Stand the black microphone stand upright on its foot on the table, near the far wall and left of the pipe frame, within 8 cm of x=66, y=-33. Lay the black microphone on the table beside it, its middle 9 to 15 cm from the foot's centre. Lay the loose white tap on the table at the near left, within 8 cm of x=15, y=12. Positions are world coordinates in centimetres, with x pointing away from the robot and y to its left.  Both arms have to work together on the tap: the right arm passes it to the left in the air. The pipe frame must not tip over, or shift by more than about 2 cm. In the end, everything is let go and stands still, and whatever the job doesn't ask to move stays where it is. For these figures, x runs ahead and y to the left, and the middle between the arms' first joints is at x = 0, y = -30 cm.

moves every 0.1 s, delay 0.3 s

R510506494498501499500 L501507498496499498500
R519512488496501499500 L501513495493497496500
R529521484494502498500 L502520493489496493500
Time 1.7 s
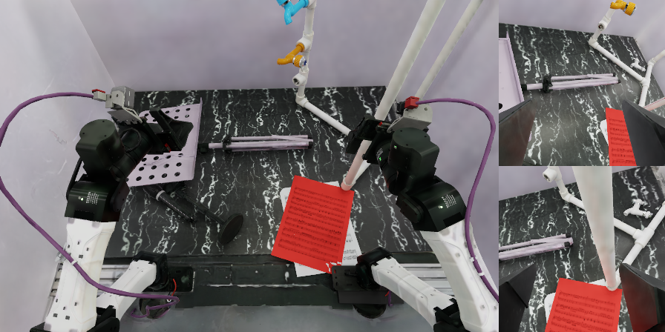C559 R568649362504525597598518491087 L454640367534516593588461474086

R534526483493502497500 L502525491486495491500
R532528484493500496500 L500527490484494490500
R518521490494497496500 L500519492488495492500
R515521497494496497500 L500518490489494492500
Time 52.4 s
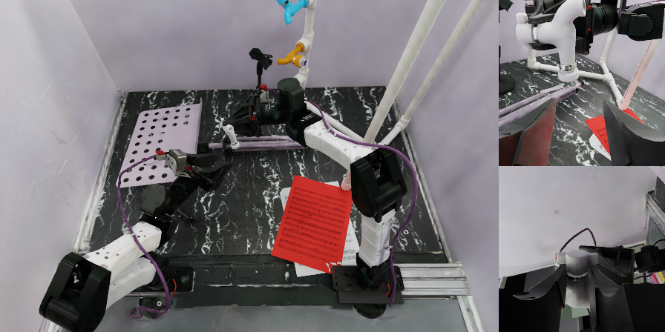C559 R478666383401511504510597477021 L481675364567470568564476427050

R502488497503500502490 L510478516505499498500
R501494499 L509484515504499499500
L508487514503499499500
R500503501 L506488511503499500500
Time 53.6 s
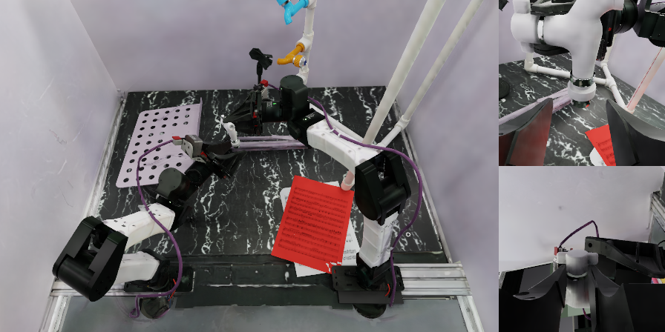C559 R479661381400508504507598481021 L489674373567472569564473428053

R500503501 L502493505
R500503501 L502493505
R500503501 L502492505
R500503501 L502492505
R500503501 L502493505
R500503501 L502493505
R499503501 L502492505
R499503501 L502492505
R500503501 L502492505
R500503501 L502493505
R500503501 L502493505
R500503501 L502494505
R499503501 L502497504
R500503501 L502497504
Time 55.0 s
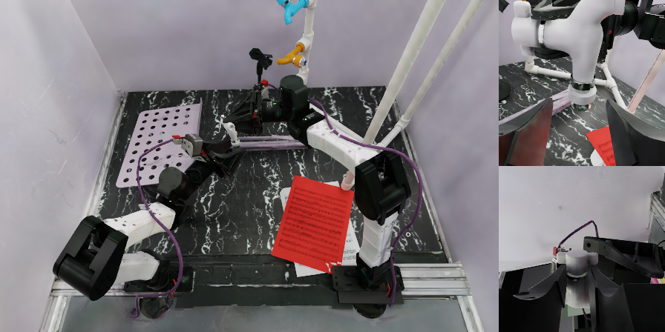C559 R479661381400508504507598481021 L489673373566472569564474428053

R500503501 L502497504
R500503501 L502497504
R500503501 L502497504
R499503501 L502497504
R500503501 L502497504
R500503501 L501497503
R500503501 L501497503
R500503501 L501498503
R499503501 L501499503
R500503501 L501499503
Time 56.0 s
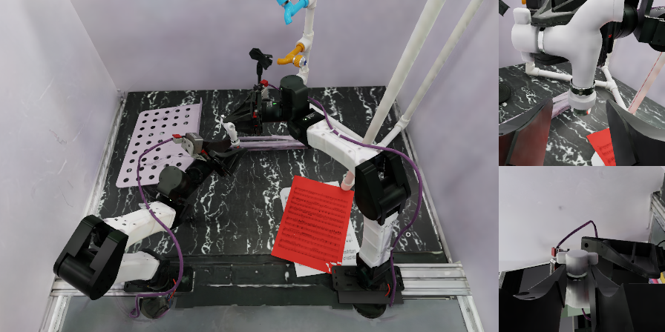C559 R479661381400508504507598481021 L490672374566471569564474428053

R500503501 L502494503503500502494
R500503501 L503489502506499504494
R500503501 L503490502506499504487
R500503501 L503495501504500503491
R500503501 L501499501501500502493
R500503501
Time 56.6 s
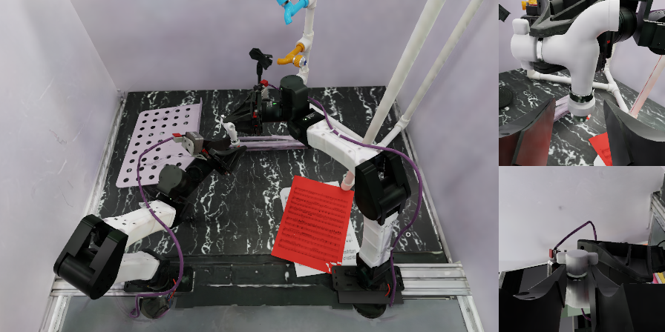C559 R479661381400508504507598481021 L490671374566469568565477427046

R500503501
R499503501
R499503500 L501500501500500501461
R499503501 L501500501500500501461
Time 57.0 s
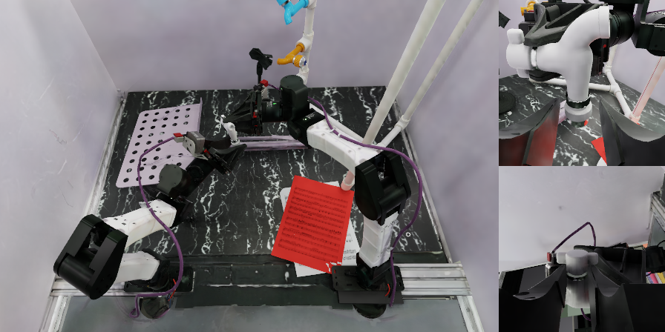C559 R479661381400508504507598481021 L490670374566469568565480427038

R500503501 L501500501500500501476
R499503501 L501500501500501501482
R499503501 L501500500500501501482
R499503501 L501501500500501501482
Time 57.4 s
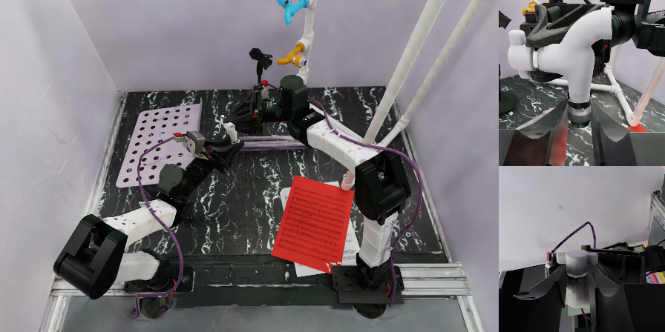C559 R479661381400508504507598481021 L490670374566469568566480427019

R499503501
R499503501
R499503501
R499503501
R500503501
R500503501
R499503501
R499503501
R500503501
R500503501499500499518
R499503501499500499518
R499503501499500499517
R499503501
R499502500 L499498500
L499497500
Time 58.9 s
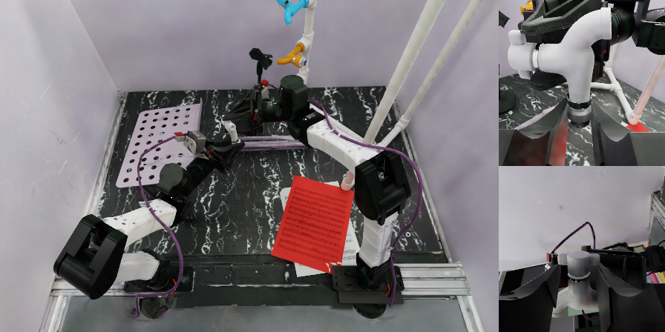C559 R479661382400508504507598481037 L491670374567470568565481427019

L499497500
R509501500 L496497499
R518500500 L494497497
R526499499 L486496489
R532499497 L478496482
R523500492505500498500 L470501480498498503490
R511499485510499496500 L469510482494498507490
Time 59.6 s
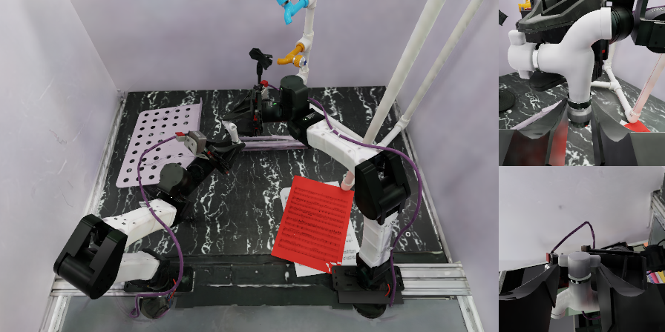C559 R480662382400508503508598480038 L491670374568470567565481426019

R496504477517498494500 L467524484488498513490
R488513475520498491500 L465538485483498518490
R487514476518499491500 L472544488482499518490
R486517478518500490500 L472547486480499519490
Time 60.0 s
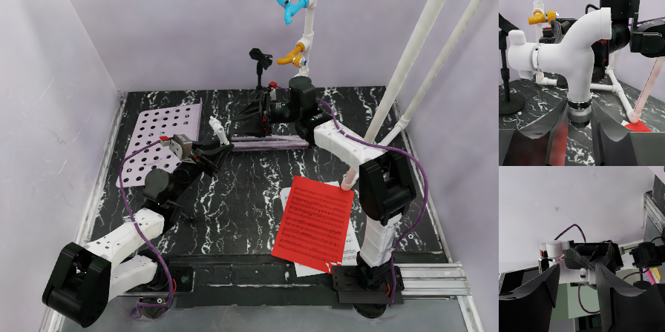C559 R485665382401511504510598482038 L482665369566468568567485427019

R488518480519501489500 L472546485479499519490
R491515484518501490500 L473538486482499517490
R490516482519500489500 L471530481485499517490
R490517482520500489500 L470532479484499517490
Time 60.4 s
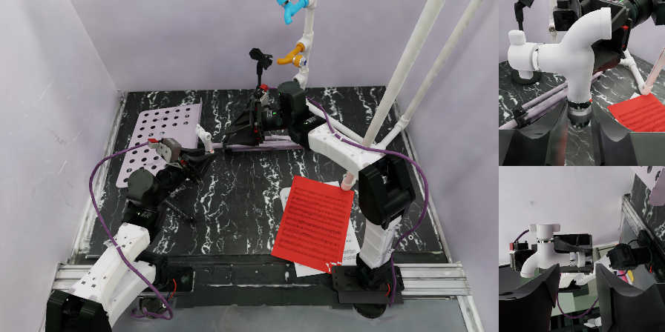C559 R480670376402518503518598497038 L472672366567487573572487432019

R492514484519501490500 L472531480485499516490
R491513483520500490508 L471532477484498516490
R490514482521500489508 L472533475484499516490
R493512485519500490506 L475530476486499514490
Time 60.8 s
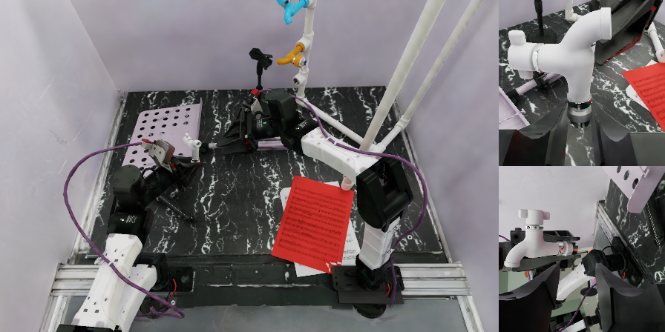C559 R474676372404527506528595512038 L461678363563507577577491437019

R492514484519500489508 L473532475485499515490
R492514485520500488508 L472532472484500516490
R494512488519501490505 L475526474486500514490
R493512487520500489508 L474527473486500514490
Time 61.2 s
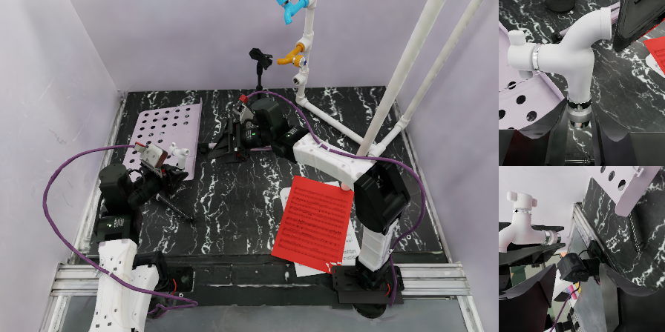C559 R469682367407535509536589527047 L451684358556524579582497443019

R492512488520500489507 L475530471484501513490
R494512490519501490505 L476527472485501512490
R492513489519500489500 L475525472486501512490
R492514491519500489500 L475525471486501512490
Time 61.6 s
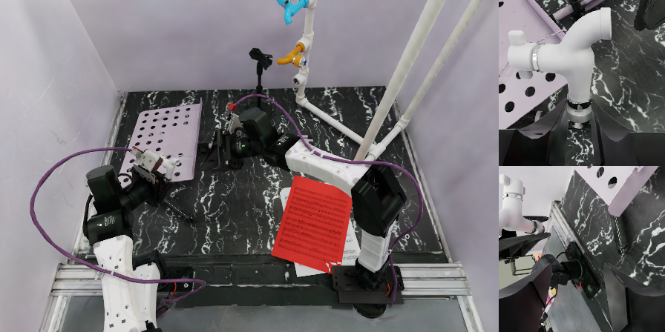C559 R465687362410543513544580541057 L440690353546541578585505447019

R493515492518501489500 L475523471487501512490
R491517493518501489500 L472523471487501512490
R490518494518501488500 L470524471486501513490
R490521495518501488500 L468524470486500513490
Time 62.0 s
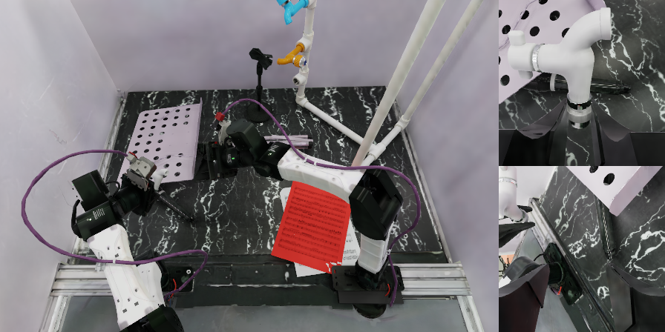C559 R460692357414548518550568553060 L429696347536556575586511450019

R489520496518501488500 L469525470486501513490
R489516498519501489500 L469525470486502512490
R489511499519501490500 L469525470486502512490
R491504502516501493500 L479520476488503508490
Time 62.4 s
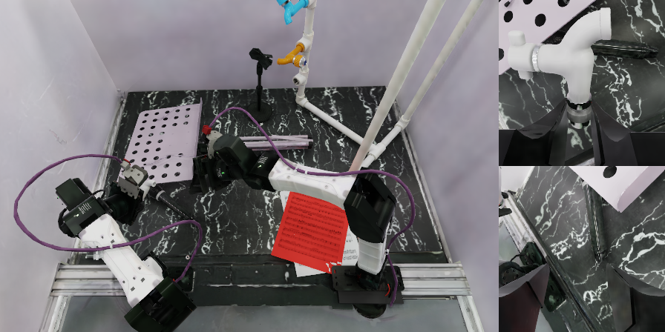C559 R457698352419554524555554563060 L417701340524568569586518452019

R490502503516501493500 L480522477488503507490
R489501504517501493500 L479525477488503507490
R487504502518501492500 L474530475486501507490
R490503501515500494500 L481528479488501505490
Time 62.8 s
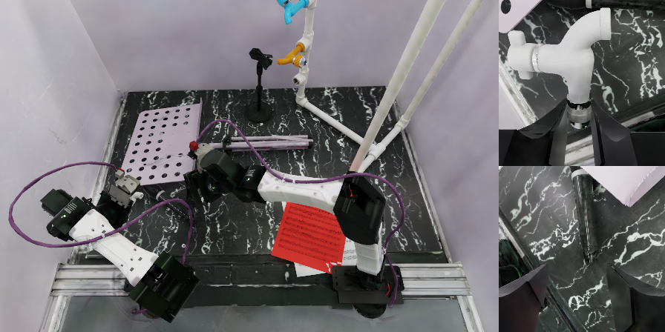C559 R453705349424558530559540571060 L406707334513577562584524451019

R490504502515501493500 L481533482488502505490
R489502505516501494500 L479536484488502506490
R486502505518501493500 L474541483486502507490
R489500504515501495500 L480534486488501506490
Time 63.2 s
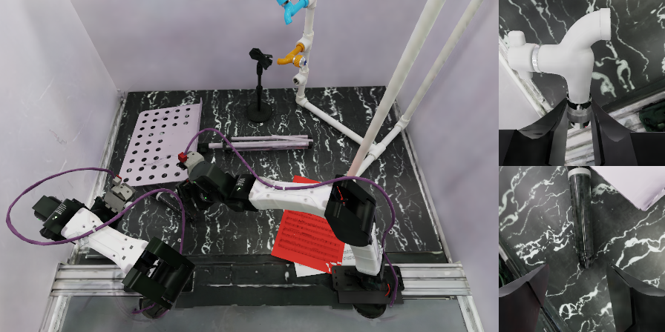C559 R450709346428560536560527576060 L397712329507584554581526448019

R486502505518501494500 L484535488488501505490
R485502507520501493500 L489535490488502504490
R484499509519501495500 L494533491489502502490
R483500509520500494500 L499532492491501500490
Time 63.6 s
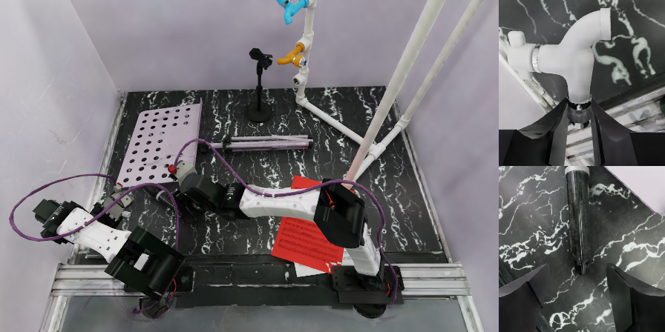C559 R447713345432561542560513579060 L390722326503590544578526443019

R484498512519501495500 L502528493494500500490
R483495515519501496500 L505526493496499499490
R486493513516501497500 L508523494497499498490
R489491512514501498500 L508520494497499497490
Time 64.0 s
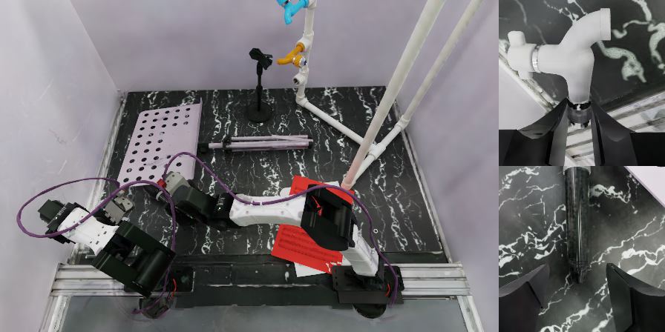C559 R443719345437560549559496581060 L386729325499593537576525440019

R489489512513501499500 L509519494498499497490
R488488512512501500500 L510519494497499496490
R488489511512501499500 L511519494497499496490
R491489508510501500500 L511517494497499496490
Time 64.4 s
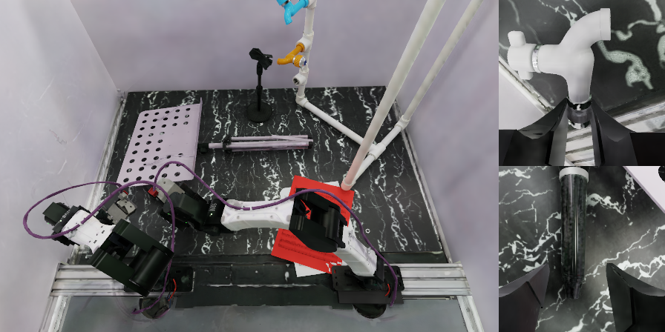C559 R441722347440558555557483581060 L385733325497593537575526439019

R493488506508501501500 L512516493497499496490
R495486505506502502500 L512516493497499495490
R495486505505502502500 L513515493497499495540
R496487505504502502500 L513514493497499495540
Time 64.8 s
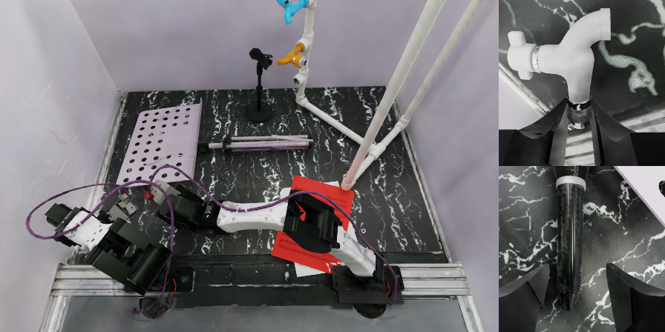C559 R439723348441556558556476580060 L384736325497593537575527439019

R495487505504502502500 L513512492497499495536
R495487504504502502500 L514512492497499495500
R495487504503501502500 L515511492497499495500
R496488504503501502500 L515512491497499494500
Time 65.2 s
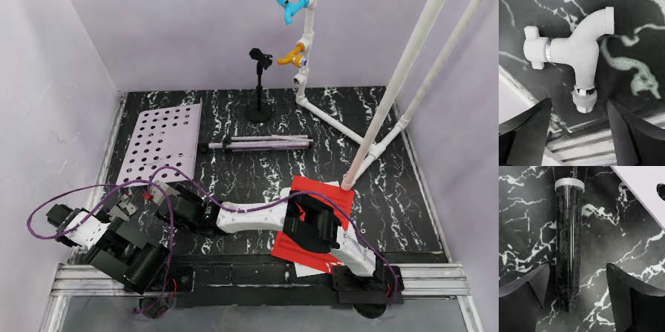C559 R438723349441555559556475579060 L384737325496593537575527439057

R496489503503501502500 L515512491497499494500
R496489504503501502500 L515511491497499494500
R496489503503501502500 L516511492497499494500
R496489503503501502500 L516511492497500494500
R496489504503501502500 L516511492497500494500
R496489504503501502500 L515511492497499494500
R496489503503501502500 L515511492497499494500
R496489503503501502500 L516511492497499494500
R496489503503501502500 L515511492497499494500
R496489503503501502500 L515511492497499494500
R496489503503501502500 L515511492497499494500
R496489503503501502500 L515511492497499494500
R497490503502501502500 L515511492497499494500
R498494502 L515511492497499494500
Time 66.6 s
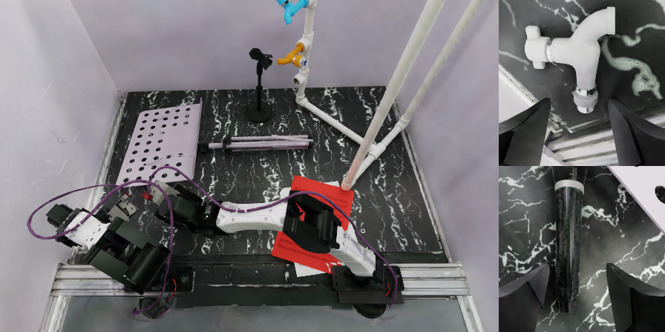C559 R438722349441554560556474579060 L384737325496593537574528439058

R499497501 L515511492497499494500
R499497501 L514510492497499495500
R500497501 L511507494497499496500
R500497501 L508505495498499497500
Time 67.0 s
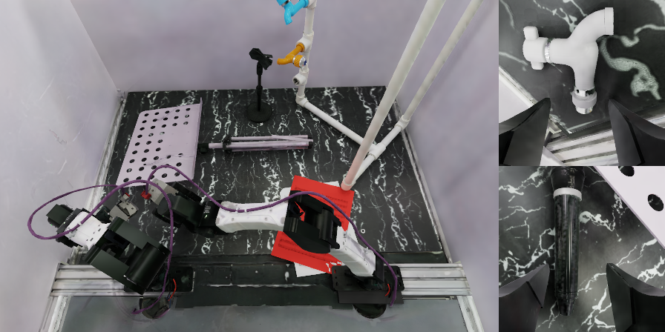C559 R437720349440553561556474578060 L384737325496593537575527439058

R500498501 L508504495498499497500
R500498501 L508504495498499497500
R500498501 L508504495498499497500
R500498501 L507504496498499497500
R500498501 L507504496498499497500
R500498501 L506504496498499497500
R500498501 L506504496498499497500
L506504496498499497500
R493509504500499505500 L506494496498499498500
R485519508499498509500 L506485496498499498500
R483528510499498510500 L508473492498499497500
R487538508498497507500 L505463491
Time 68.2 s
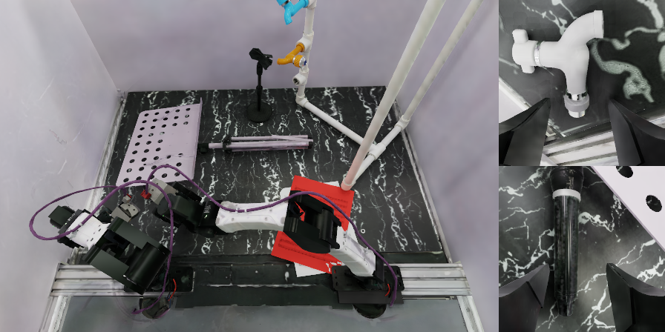C559 R437720350440552561557474578060 L385738324498593536575526439058

R493539507497497504500 L501459491
R498533508497498503500 L502466490
R500525508497498502500 L505474488
R503522507497499500500 L505480489
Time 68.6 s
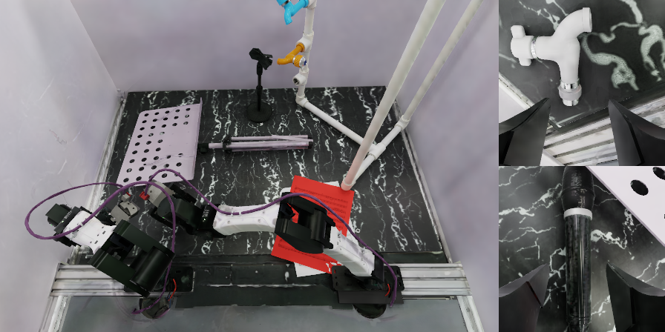C559 R431724350434545561558479578060 L388733323500594534576522439058

R504522505497499499500 L504481491
R505523503497499498500 L502482494502502502500
R506522503497499497500 L500482496502502502500
R506521504497499497500 L499483496502502502500
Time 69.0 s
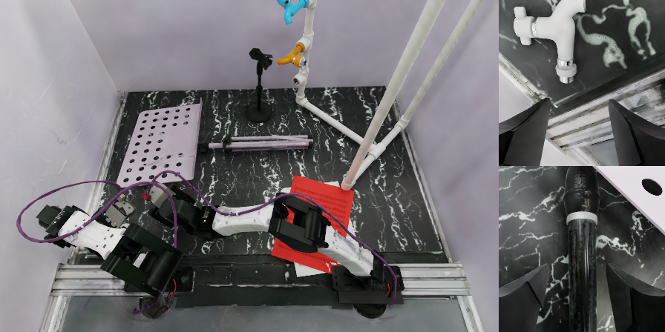C559 R429727352432542561559481579060 L389727319501594533577520440058

R506520504497499497500 L499483497503502502500
R505519504497499498500 L499484497503502502500
R505518504497499498500 L499486500503502502500
R505516504497499498500 L498487503503502502500
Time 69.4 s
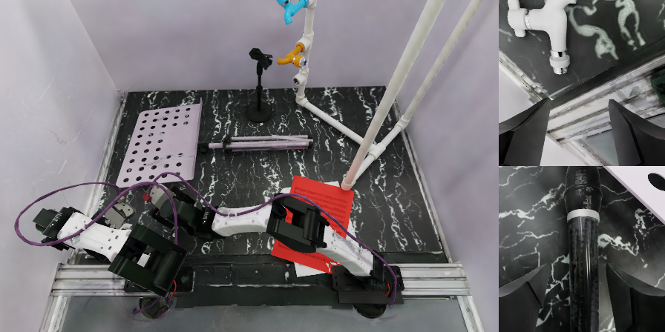C559 R429729352433542561559481579060 L390724316501595532577520440058

R505514504497499498500 L498489504503502502500
R505514504497499498500 L497489504503502502500
R505514504497499498500 L497489505503501503500
R505513504497499498500 L496489505504501503500
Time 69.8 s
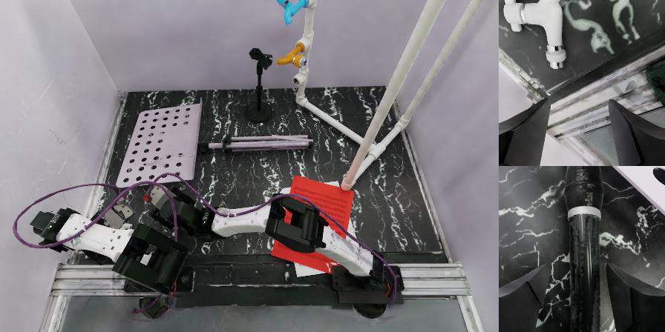C559 R429730352433543560559481579060 L390723315501595532577519439058

R505514504497499498500 L496489505504501503500
R505513504497499498500 L496490504503501503500
R505511502498499498500 L496490505503501502500
R504511501 L496490505503501502500
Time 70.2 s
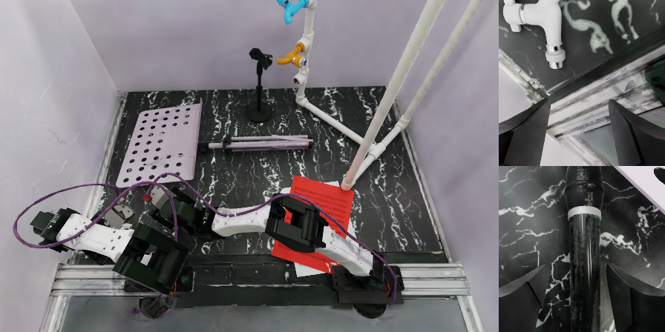C559 R429730352433543560558481579060 L390723315501595532577519439058

R504511501 L496490505503501502500
R504511501 L496490505503501502500
R504510501 L496490505503501502500
R504510501 L497492504503501502500
R504510501 L499495503503501501500
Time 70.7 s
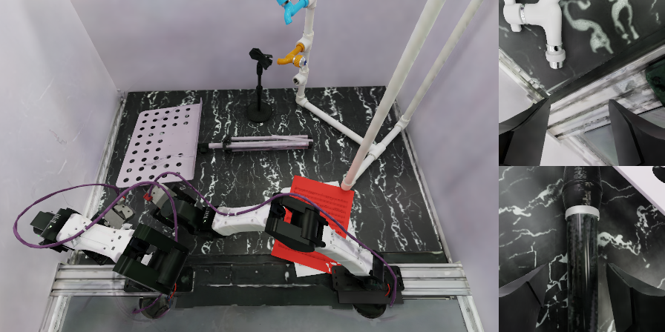C559 R429731353433543560558481579060 L390723315501595532577520439058

R505509501 L501498501
R505509501
R505509501
R505509501
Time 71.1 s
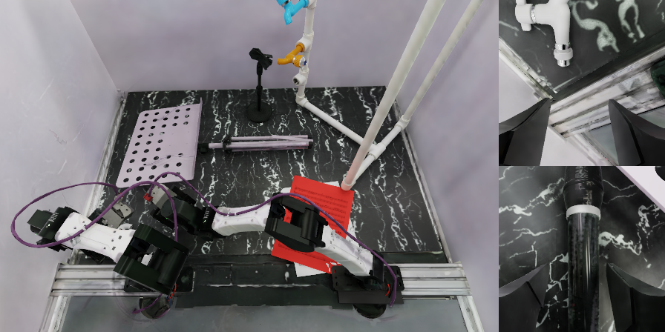C559 R429731353432543559558481579060 L389721316500594534576522439058

R505509501
R505509501
R504508501
R502504500
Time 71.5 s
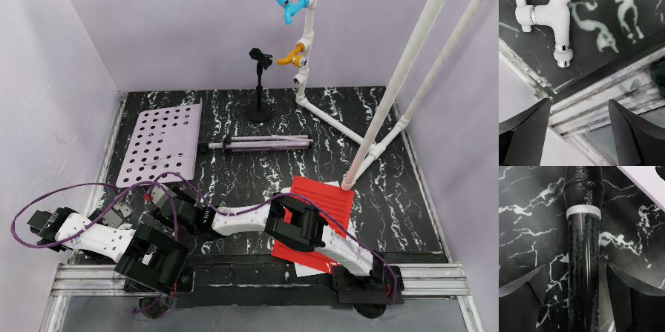C559 R429731353432544559558481580060 L389721316500594534576522439058

R500502499
hold
hold
R501504500499500500495
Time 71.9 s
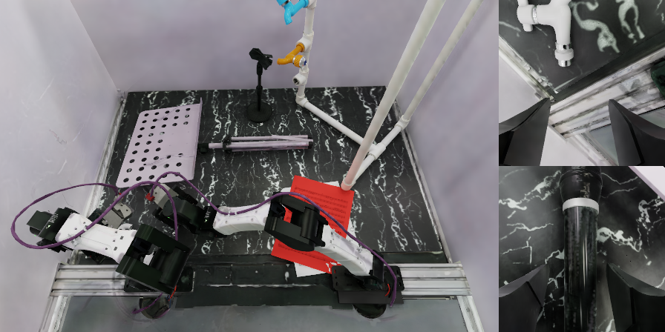C559 R430733353433545559557481580060 L389721316500594535576523439058

R502506501499500500495
R502506502499500500490
R502505501500500500493
R501503501500500500495
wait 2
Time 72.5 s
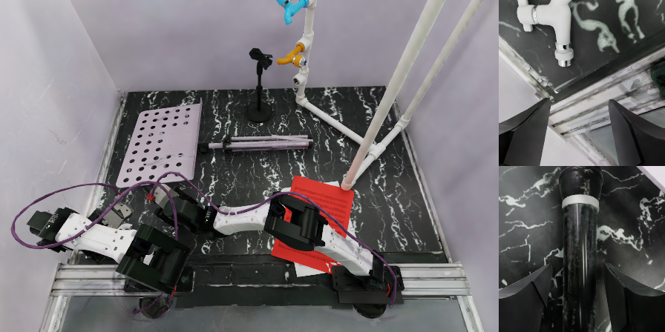C559 R430734354433545558557482580051 L389721316500594535576523439058

hold
R500500500500500500460
R500500500500500500460
R500500500500500500463
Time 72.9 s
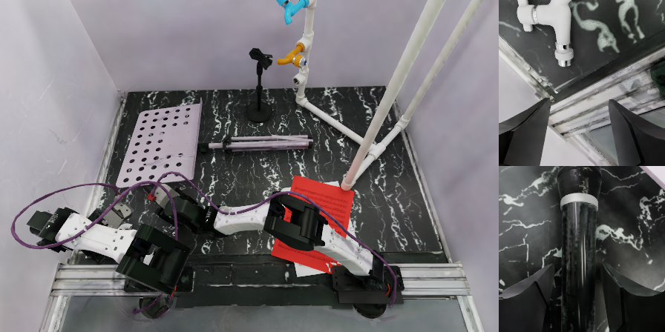C559 R430734354433545558557482580049 L389721316500594535576523439058

R500500500500500500470
R500500500500500500470
R500500500500500500470
R502482492501500503490
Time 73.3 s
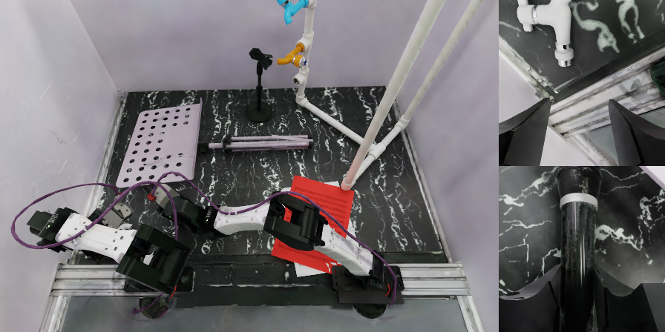C559 R430734354433545558557482580031 L389721316500594535576523439058

R505464484502501506490
R512458474503500507490
R518452467504500506490
R515446461506500508490
R516441463508500510490
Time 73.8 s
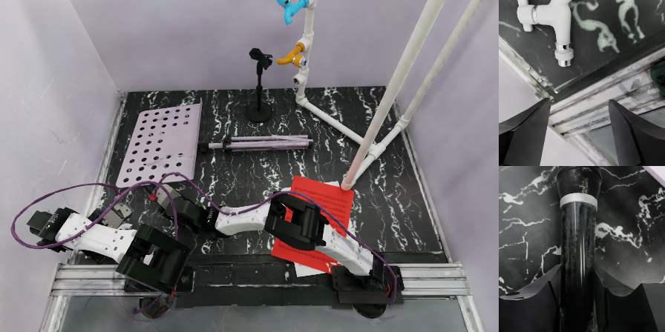C559 R432734353432545559557482580031 L389721316500594535576523439058

R520439469509500511490
R526441475510501511490
R518446485509501510490
R519448488510502510490
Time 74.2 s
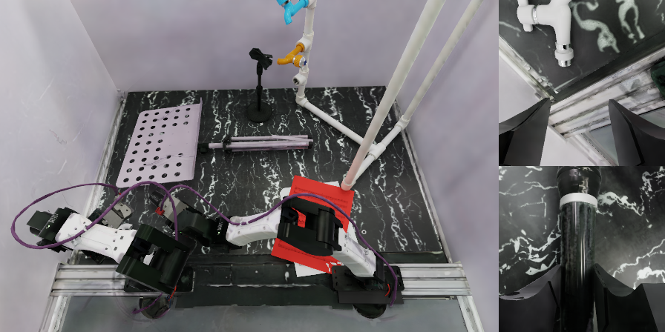C559 R440731342432545557554479581031 L389721316500594535576523439058

R524450489510502509490
R535453487511502508490
R525454490509502508490
R524452493509503510490
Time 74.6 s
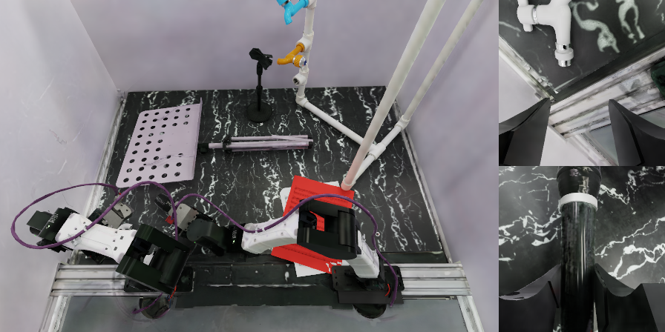C559 R449724336430540559554475580031 L389721316500594535576523439058

R527454496509504509490
R539460496510504507490
R529463497509504507490
R527462501509505508490
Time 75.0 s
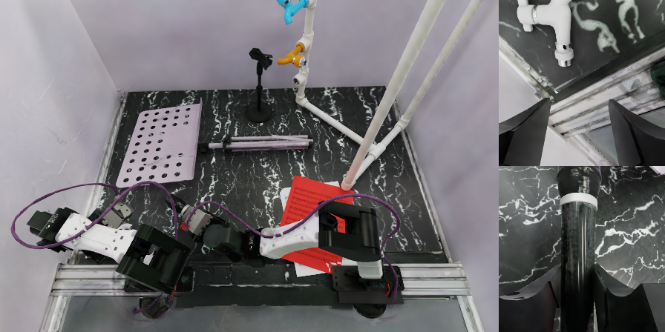C559 R459719334430535562554471579031 L389721316500594535576523439058

R529464505509506507490
R540467507509507506490
R531468506508506506490
R529468513508508506490
